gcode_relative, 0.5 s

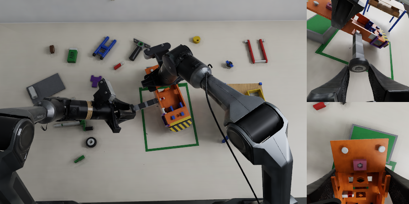R 415 -37 89, 24 13 -96, 37 -93 -4, 80. L 317 74 72, 17 -82 -54, -89 -36 27, 35. Camera 3 3 850, 41 -1 -91, -2 -100 0

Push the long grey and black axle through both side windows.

T1 G91 G1 X-0.5 Y0.8 Z-0.6 A0.0 B0.0 C0.0 S38.5
T2 G91 G1 X-2.9 Y-0.8 Z-1.6 A0.0 B0.0 C0.0 S0.0
